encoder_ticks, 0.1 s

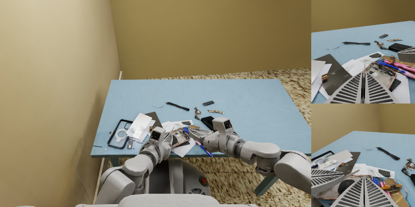R joints -120 -67 13 -136 69 -27 -3, 476 -139 81, 68 54 -50, 54 -83 -15, 0. L joints 101 12 30 -141 -13 60 16, 478 -42 48, 78 -37 -50, -42 -91 2, 4. Camera -58 16 795, 70 0 -71, 0 -100 0
688,1291,2191,504,2839,1739,2011,0,3194,2189,2389,441,1902,2729,2230,4

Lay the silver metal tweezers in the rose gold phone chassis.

688,1291,2191,504,2839,1739,2011,0,3178,2198,2416,449,1908,2731,2230,0
